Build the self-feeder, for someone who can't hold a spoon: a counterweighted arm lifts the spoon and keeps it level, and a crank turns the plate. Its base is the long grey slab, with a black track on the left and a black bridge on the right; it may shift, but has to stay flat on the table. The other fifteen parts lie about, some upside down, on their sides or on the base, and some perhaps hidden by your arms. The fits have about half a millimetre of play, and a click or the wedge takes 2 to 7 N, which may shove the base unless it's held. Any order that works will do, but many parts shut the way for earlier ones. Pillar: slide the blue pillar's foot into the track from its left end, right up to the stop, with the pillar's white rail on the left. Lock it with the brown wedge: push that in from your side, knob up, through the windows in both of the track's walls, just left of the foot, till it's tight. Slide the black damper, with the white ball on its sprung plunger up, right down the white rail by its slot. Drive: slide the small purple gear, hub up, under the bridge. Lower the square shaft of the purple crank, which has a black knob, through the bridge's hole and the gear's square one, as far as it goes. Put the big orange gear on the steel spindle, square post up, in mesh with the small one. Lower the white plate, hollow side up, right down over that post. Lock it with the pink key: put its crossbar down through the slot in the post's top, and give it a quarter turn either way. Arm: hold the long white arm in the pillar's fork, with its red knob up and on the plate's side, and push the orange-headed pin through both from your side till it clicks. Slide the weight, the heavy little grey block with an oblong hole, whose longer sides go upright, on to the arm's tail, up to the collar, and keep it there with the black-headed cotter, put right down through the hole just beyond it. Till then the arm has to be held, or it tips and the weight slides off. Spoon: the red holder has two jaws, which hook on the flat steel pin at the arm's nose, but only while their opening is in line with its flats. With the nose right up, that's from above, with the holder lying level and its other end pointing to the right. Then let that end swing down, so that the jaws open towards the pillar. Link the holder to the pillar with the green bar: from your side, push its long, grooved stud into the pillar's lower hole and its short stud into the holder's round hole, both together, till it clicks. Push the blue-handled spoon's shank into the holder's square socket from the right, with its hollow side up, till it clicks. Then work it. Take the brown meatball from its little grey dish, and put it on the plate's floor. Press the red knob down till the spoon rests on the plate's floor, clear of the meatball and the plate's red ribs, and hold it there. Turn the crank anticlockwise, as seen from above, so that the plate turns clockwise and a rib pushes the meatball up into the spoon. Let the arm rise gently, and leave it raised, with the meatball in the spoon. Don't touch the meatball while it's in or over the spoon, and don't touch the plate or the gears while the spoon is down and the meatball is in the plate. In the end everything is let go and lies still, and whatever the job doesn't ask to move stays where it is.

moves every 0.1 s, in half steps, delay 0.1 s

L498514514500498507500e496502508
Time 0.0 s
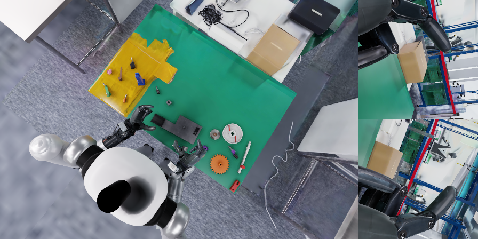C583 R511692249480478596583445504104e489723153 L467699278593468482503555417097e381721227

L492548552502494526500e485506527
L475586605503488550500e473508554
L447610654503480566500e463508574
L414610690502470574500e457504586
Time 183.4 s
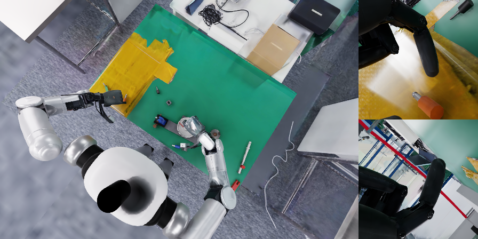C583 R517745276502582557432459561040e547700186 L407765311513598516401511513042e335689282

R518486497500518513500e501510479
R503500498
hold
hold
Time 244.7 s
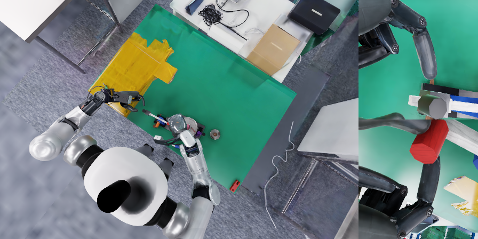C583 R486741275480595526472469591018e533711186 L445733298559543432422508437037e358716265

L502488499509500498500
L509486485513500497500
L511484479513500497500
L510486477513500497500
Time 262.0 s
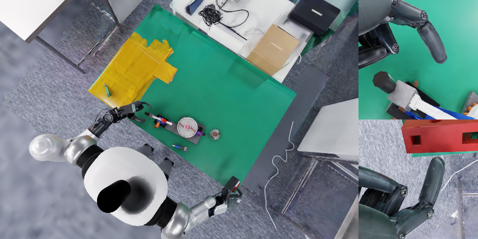C583 R585768180524591534590493456037e492722141 L453743290587531461456511411079e367721236

L506480478507504510500
L505486484505504506500
L509492485504502505500
L511496484505502506500
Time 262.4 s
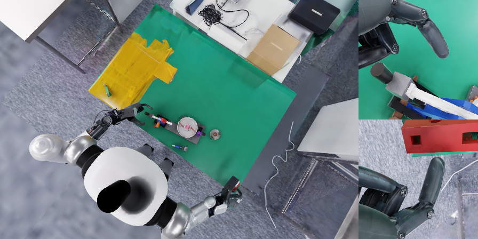C583 R585768180524591534590493456037e492722141 L454739287584538461453512412085e366721234

L512494483505502506500
L511494484504502505500
L510494487502502503500
L509496488501502504500
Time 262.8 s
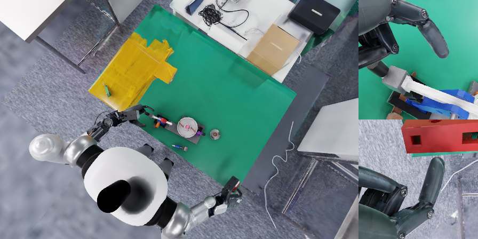C583 R585768180524591534590493456037e492722141 L456738284581543461451513414085e366721233

L509496488502502506500
L507498492
L506500495
L506502495501500502500
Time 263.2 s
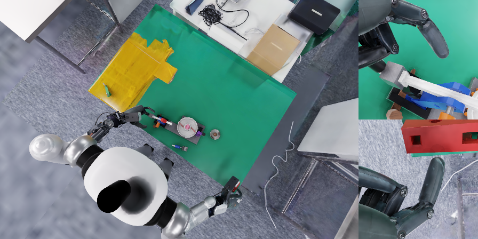C583 R585768180524591534590493456037e492722141 L458738282580545460450513414085e367721233

L508502494
L509502495501502502500
L509502495502502503500
L509502495
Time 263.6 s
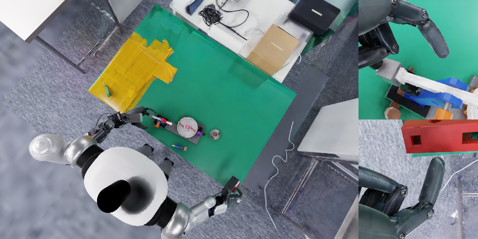C583 R585768180524591534590493456037e492722141 L459739281579547460449513415085e367721232

L509502495
L509502495501500502500
L509502495
L509500495502500503500
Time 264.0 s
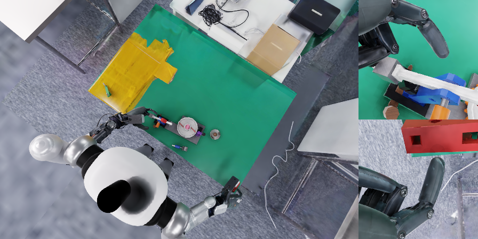C583 R585768180524591534590493456037e492722141 L461739280578548460449513415085e368721232

L509502495
L508500497503502500500
L504500499
hold
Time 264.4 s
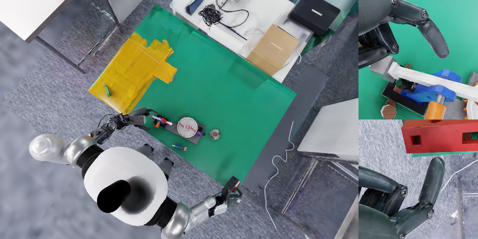C583 R585768180524591534590493456037e492722141 L462739279577550461448514416085e369721232

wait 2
L509504498
L515506496
L516506495
L510504497
